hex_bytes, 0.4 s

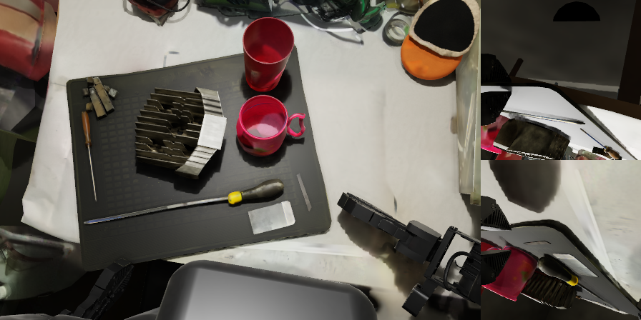R 220 803 78, -74 41 54, -54 -84 -9, 25. L -230 840 -53, 45 44 78, -9 -84 53, 11. Camera 856, 1 98 20, 100 -1 0

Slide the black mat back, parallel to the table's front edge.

7EA7F87F27CE7D7812C3A7D288F7C0800800800FFF
